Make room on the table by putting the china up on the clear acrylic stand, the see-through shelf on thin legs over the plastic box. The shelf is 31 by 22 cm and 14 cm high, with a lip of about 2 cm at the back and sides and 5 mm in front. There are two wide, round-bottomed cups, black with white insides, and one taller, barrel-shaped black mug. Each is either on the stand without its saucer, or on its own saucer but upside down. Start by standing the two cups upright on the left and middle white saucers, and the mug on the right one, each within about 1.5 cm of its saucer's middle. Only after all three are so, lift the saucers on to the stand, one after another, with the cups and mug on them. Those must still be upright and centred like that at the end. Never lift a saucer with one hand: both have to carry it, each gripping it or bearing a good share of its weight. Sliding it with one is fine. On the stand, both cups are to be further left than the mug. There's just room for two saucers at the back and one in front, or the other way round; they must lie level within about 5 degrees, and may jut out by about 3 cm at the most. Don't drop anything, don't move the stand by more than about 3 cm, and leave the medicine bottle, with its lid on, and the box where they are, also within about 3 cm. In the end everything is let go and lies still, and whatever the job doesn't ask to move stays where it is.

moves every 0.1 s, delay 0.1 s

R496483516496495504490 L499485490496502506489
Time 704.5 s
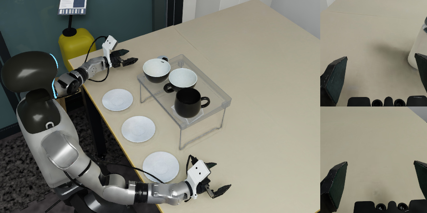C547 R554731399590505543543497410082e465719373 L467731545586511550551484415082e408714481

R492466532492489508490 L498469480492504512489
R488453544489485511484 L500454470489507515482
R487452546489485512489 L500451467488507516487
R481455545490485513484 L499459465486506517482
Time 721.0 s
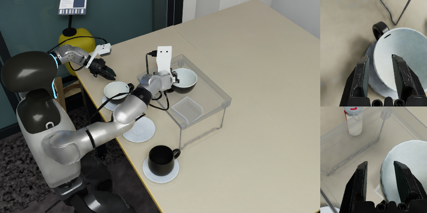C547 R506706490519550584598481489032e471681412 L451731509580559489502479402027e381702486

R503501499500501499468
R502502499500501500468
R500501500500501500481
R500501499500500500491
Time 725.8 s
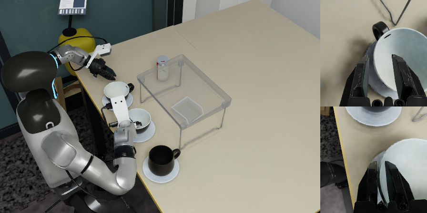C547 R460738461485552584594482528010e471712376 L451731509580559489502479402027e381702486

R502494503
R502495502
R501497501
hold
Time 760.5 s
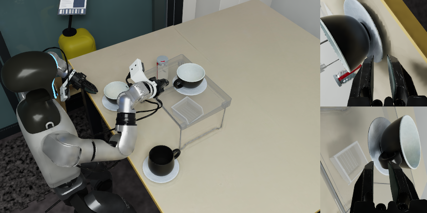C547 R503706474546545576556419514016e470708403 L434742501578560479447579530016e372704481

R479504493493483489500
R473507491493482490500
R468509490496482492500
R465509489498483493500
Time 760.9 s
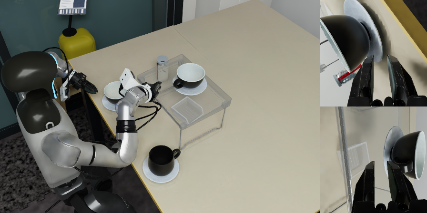C547 R493712471535548580541415534015e470711397 L434742501578560479447579530016e372704481

R471506491499487495500
R472505491499487494500
R471508490499487494500
R474508489499488495500
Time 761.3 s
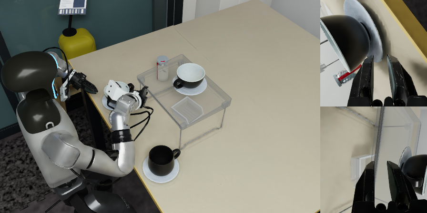C547 R481717468523550583528415544015e469715391 L434742501578560479447579530016e372704481

R473510493499487495500
R473514496499487494500
R477513497500488495500
R480516502500489493500
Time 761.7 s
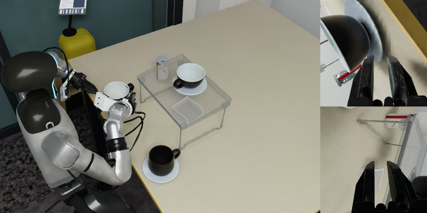C547 R469724465511553584514415551015e467718387 L434742501578560479447579530016e372704481

R481520507500489492500
R482522508499489493500
R486524511499491493500
R488526514500491492500
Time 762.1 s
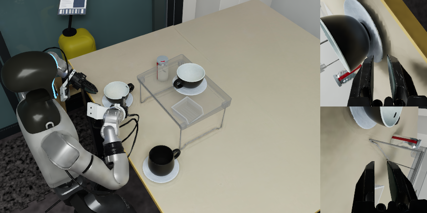C547 R461732467502554584499416554015e465720385 L434742501578560479447579530016e372704481

R489528516500491492500
R494520511500494494500
R496515510500495495500
R498511510501497496500
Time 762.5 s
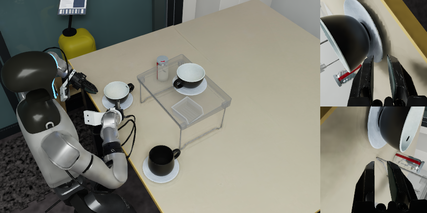C547 R456742471497557582486418556015e464721387 L434742501578560479447579530016e372704481

R498511510501497496500
R499509509501498497500
R501505508502498497500
R502502507
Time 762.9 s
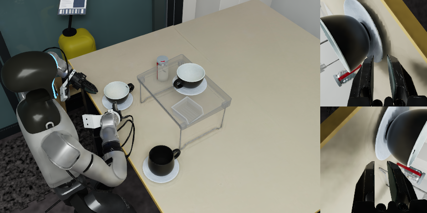C547 R453748473494558581479420556015e463721389 L434742501578560479447579530016e372704481

R503501506502500499500
R503500506502500499500
R503501506502500499500
R503501507502500499500
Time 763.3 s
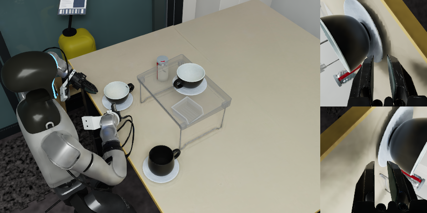C547 R452750474493559581476420556015e463721390 L434742501578560479447579530016e372704481

R504498506
R505495504
R506493503503502500500
R506493503503502500500
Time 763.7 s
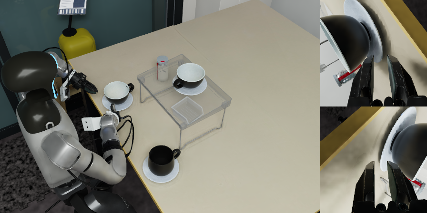C547 R451752475492559580474421556015e463721391 L434742501578560479447579530016e372704481

R506493503503502500500
R507493503503502501500
R506493503503502501500
R504496502
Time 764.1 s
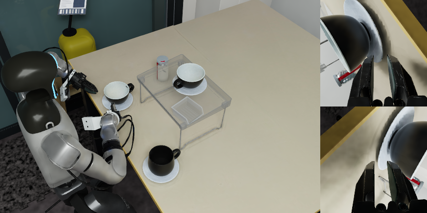C547 R452750476493557582474420554015e463721391 L434742501578560479447579530016e372704481

R502499500
hold
hold
hold
